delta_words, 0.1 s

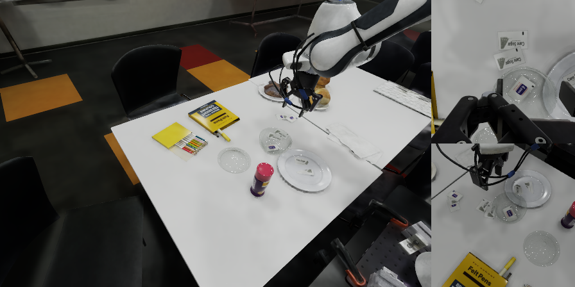R 311 464 634, 0 100 4, 68 3 -73, 67. Camera 618, 5 72 69, 100 -7 0

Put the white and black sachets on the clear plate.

R left 13 down 74 away 27 tipnear 2 ccw 18 close 1
